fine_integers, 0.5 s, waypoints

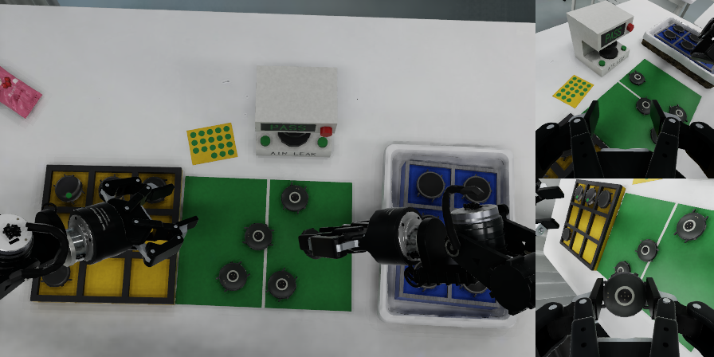R 349 -58 153, 7 72 -69, 40 -65 -65, 46. L 384 145 156, 46 -69 -56, -75 -63 17, 64. Camera 155 0 1101, 28 2 -96, 7 -100 0
34872,-5777,15293,-23044,-4413,-2829,4603,38377,14473,15607,22064,-9056,10481,6366

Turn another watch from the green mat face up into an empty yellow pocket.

31131,-4526,25583,-18261,-110,-1240,2816,31752,8282,24725,16195,-8663,13095,6348
